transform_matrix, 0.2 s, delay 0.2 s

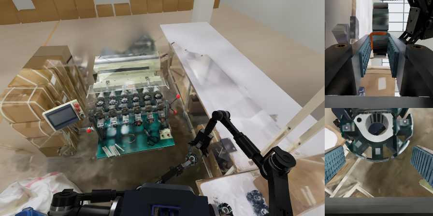R 445 -193 253, -33 26 -91, 63 78 0, 84. L 383 -145 253, 62 -78 0, -1 -1 100, 21. Camera -83 11 1297, 68 4 -73, 7 -100 1
right matrix: -0.709 0.625 -0.325 0.445 0.568 0.780 0.262 -0.193 0.417 0.001 -0.909 0.253; gripper: 0.084
left matrix: 0.783 -0.005 0.622 0.383 0.622 -0.006 -0.783 -0.145 0.008 1.000 -0.002 0.253; gripper: 0.021

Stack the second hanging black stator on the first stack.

right matrix: -0.709 0.625 -0.325 0.445 0.568 0.780 0.262 -0.192 0.417 0.001 -0.909 0.253; gripper: 0.043
left matrix: 0.782 -0.004 0.623 0.384 0.623 -0.007 -0.782 -0.144 0.007 1.000 -0.003 0.252; gripper: 0.000
